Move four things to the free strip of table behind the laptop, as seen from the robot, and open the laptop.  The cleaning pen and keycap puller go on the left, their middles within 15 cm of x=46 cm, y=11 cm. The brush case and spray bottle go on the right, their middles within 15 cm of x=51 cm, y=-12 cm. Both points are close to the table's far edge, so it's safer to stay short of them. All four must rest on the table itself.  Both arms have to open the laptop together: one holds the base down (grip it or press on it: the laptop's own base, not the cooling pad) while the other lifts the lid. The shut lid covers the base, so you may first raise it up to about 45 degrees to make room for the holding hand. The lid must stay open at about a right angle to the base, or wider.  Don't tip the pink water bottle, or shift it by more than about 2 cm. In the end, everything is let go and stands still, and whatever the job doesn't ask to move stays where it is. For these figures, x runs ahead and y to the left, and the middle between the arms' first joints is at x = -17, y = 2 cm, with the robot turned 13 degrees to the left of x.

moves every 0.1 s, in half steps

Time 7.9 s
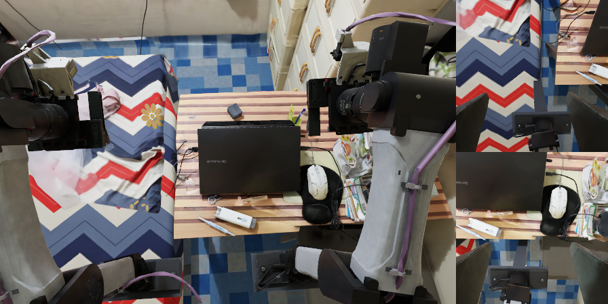C568 R553623319496586551600500508087 L426624311498587549600500504087

R486524490500496500500
R470550480500490500500
R467552475502490499500
R461544469508480499500
R459544469511476501500
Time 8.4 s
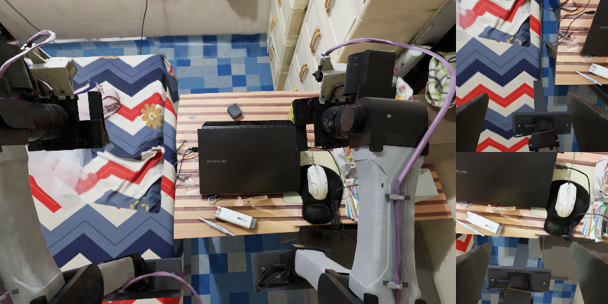C568 R548635315493587548599500514087 L426624311498587549600500504087

R454552467509470501500
R464534478506474500500
R462536479507470502500
R458544480509468501500
R450556470507462502500
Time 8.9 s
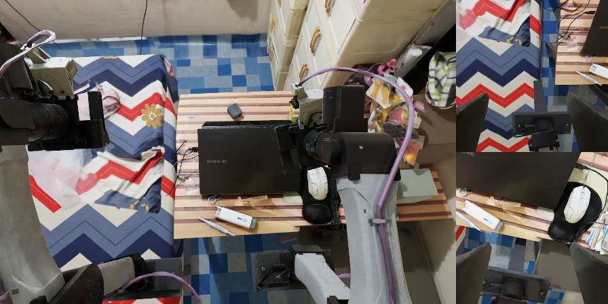C568 R541647310485587547595500531087 L426624311498587549600500504087

R460536479507470502500
R460536481508470504490
R456542481509468503490
R450556470508464504494
R462536479506472504500
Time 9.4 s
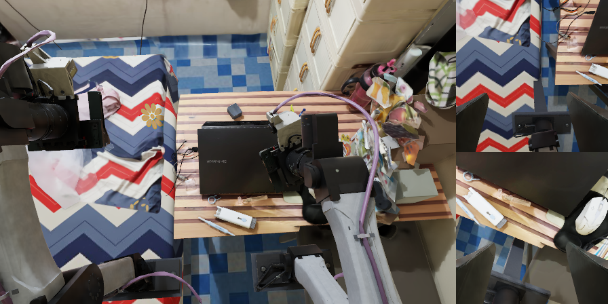C568 R534659304476587544588501548077 L426624311498587549600500504087

R462536479506470504493
R456544481508468504493
R448558470508462504500
R462538479506472504500
R462538479506472504493
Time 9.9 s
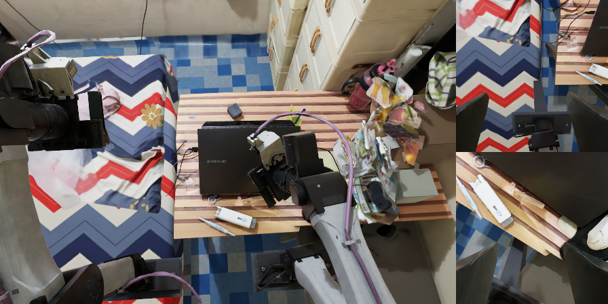C568 R527670300468586539578501562070 L426624311498587549600500504087

R456544481508468504493
R450558470506462504495
R464540478504472505500
R464540478504472505494
R455544479508468506495
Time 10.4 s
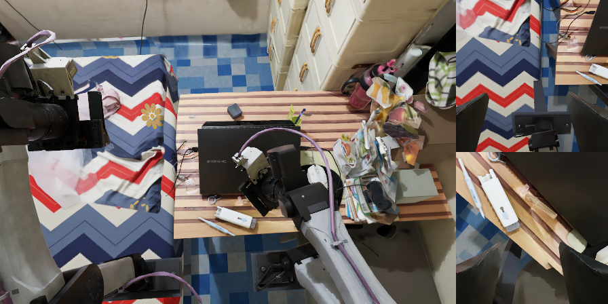C568 R521682295460585534566501575060 L426624311498587549600500504087

R450558470506464504500
R463540476504472505500
R465542477502472506500
R460552479502470506500
R457570470499464504500
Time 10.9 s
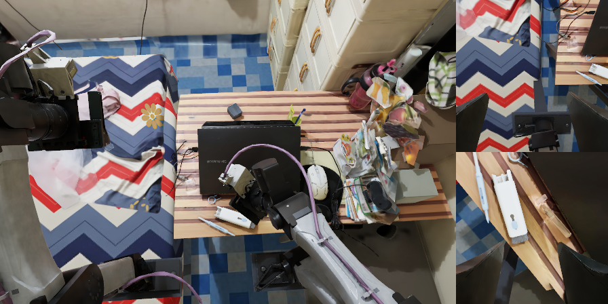C568 R513694291453584527551500586059 L426624311498587549600500504087

R468550472499472503500
R472550478499474503500
R469550487502474506500
R473558481499474504500
R478552478499476503500
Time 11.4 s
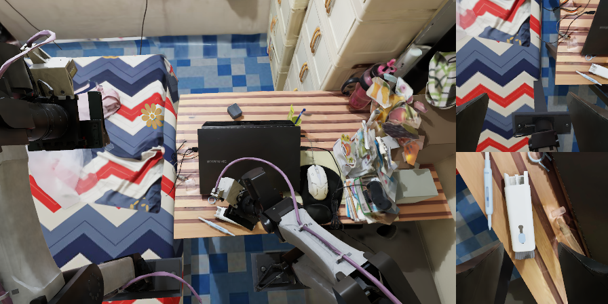C568 R509706288450584520538501593059 L426624311498587549600500504087

R482530483499482504500
R484524488499488504500
R485522492501492504500
R487524492501492502500
R491520490499494503500
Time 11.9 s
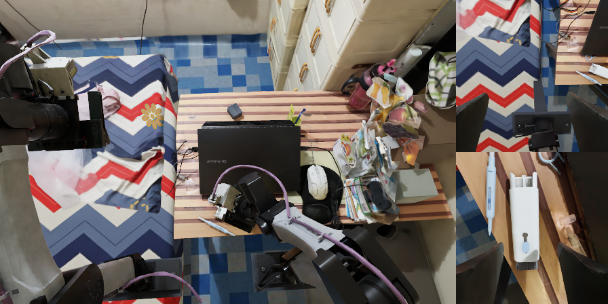C568 R508712287448584518533501594059 L426624311498587549600500504087

R490516495
R490516495
R490516495
R491516492
R492510494
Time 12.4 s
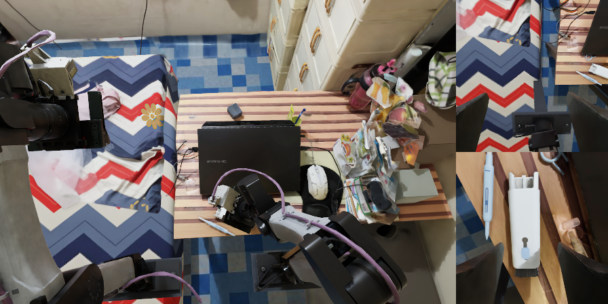C568 R507716287448584517532500595059 L426624311498587549600500504087

R492504494
R491500497
R491498497
R491498497
R491498497
R491498499
R493498498
R491498499
R491496499
R491496499
R491496499
R491496499
R491496499
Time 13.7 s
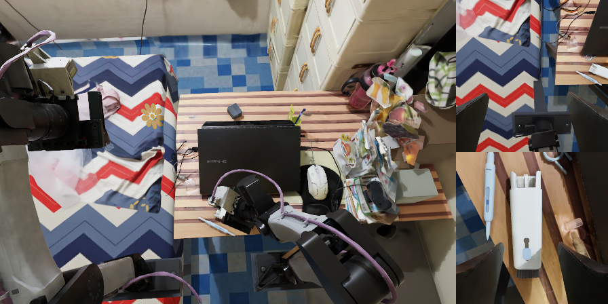C568 R507716286448584517532501595059 L426624311498587549600500504087

R491496499
R494498500
R496498499
R496498499
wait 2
R492508496
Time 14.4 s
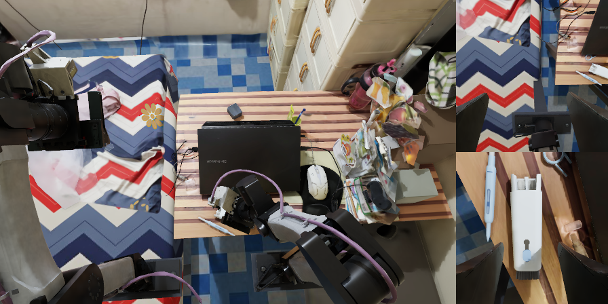C568 R506716287447583517531500595059 L426624311498587549600500504087

R489520493
R493536490 L518522492500504500500
R500546487495502497500 L536544482500510500500
R503534491494502496500 L538540480500510500500
R506530492494502496500 L539534477504520499500
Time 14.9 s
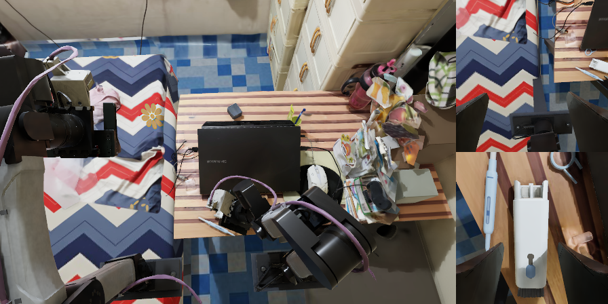C568 R504722286446583516530501595059 L430631310501588547600499500087

R502528499 L541538478506532500500
R504528499 L552550473504544499500
R506526494 L559552475504554499500
R505514496 L562552476505556496500
R506508498 L564552475505558496500
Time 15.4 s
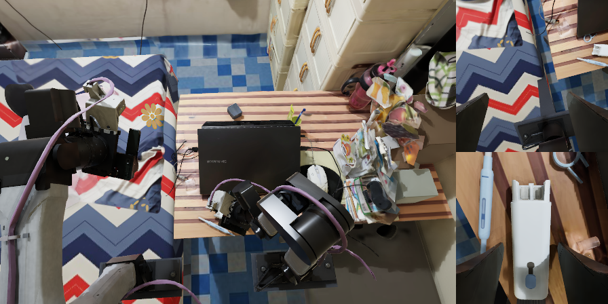C568 R504726286446583516531502595059 L439643304512588547597500475087

R504504501501502497460 L564552475505560496494
R504504499501502497460 L564552475507560496494
R504504499499502498460 L564554475507560496490
R506504500499502496463 L564554475506560494493
R508480499499502496463 L564552475504560494489
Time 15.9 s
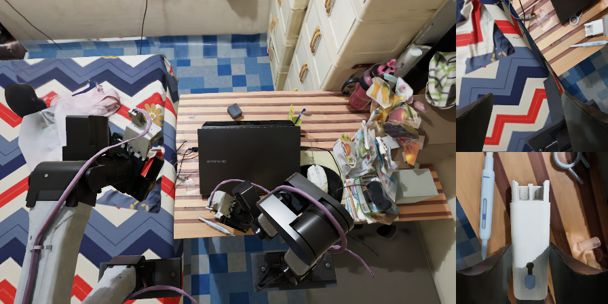C568 R504726285446583515530502595038 L449655300528587540582500443074

R510456499501502497463 L563552474504560494493
R506426511504504501490 L559548475506556494489
R497408524510504505490 L556542478506552492493
R493412532513506506490 L548532480506544492500
R487408557516514510490 L546532481504542492493
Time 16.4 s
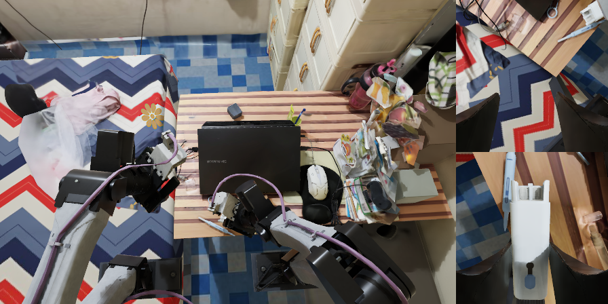C568 R507714281449585512531505595038 L458666295539587531562500421061

R494406567513526508490 L546532481504540492493
R500404571513532506490 L546534481504540492500
R502414585513536506490 L546534479504540492493
R508424598512538505490 L545536477502542493493
R513434601509540503490 L545536477501542491500
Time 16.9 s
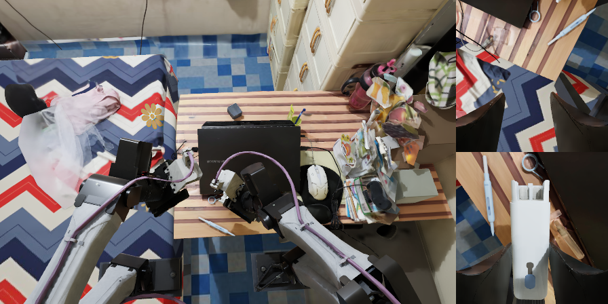C568 R508700293450583525548503588038 L465673292546586522543501409050

R518444601509538501490 L546538479499542492492
R520452601506538500490 L547540476499542492492
R520456603506538500490 L547540476499540492500
R516466577504528501490 L536526480499530492500
R518466576506528500490 L534526481498530492493
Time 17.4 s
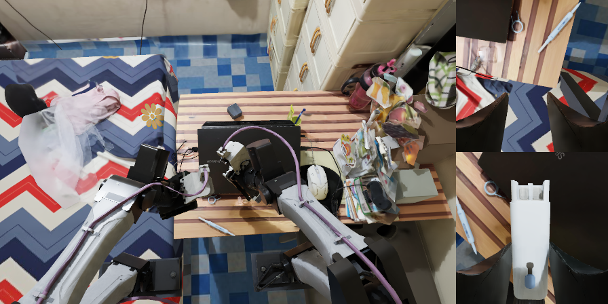C568 R510694307455582535564503576038 L471681290550585512523500403041

R519462586506530500490 L538530480499532492493
R523454604506536500490 L543538476498538492500
R519462580506528500490 L533526477498528492500
R521462577506530500490 L533526479498530492500
R522464583506532498490 L537530478499532492500
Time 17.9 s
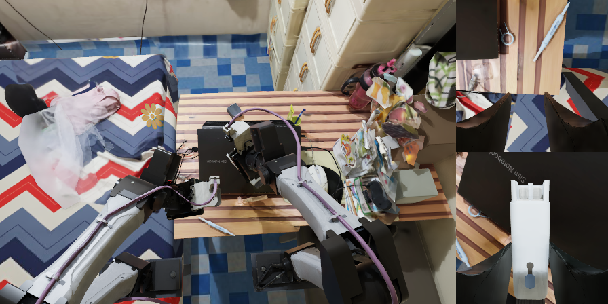C568 R512690320460582542575503566038 L476687288552585504506501400036

R527456603506538498490 L541540472498538492500
R530454606508540498490 L541542470496540493500
R534456605508542499490 L540542473496540493500
R536456604506542498490 L540542473497540490500
R530466574504532499490 L530526476497530490500
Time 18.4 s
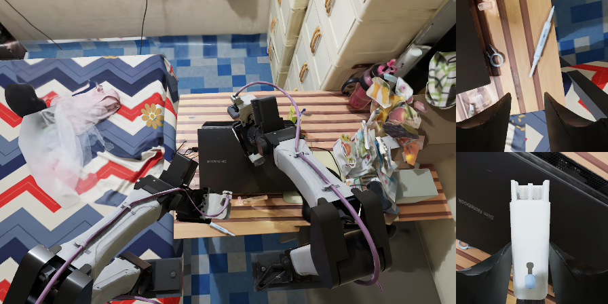C568 R515685336469581550586503550038 L482695285552585493486500401036

R531468578506532498490 L527528474495530491500
R533470584506534498490 L531532478497532490500
R539466603508540498490 L533542473496538493500
R544470605508542498490 L531548471496536493500
R546472605508542498490 L531552473495532491500
